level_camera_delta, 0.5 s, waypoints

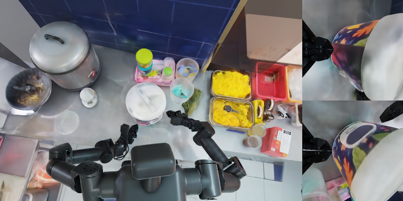R 137 1368 359, -55 68 49, 21 -45 87, 0. L -92 1372 259, 36 67 65, 93 -17 -34, 0. Camera 1452, 1 95 31, 100 -1 0

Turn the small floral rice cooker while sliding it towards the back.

R504513526510485492500 L526509493496481492500
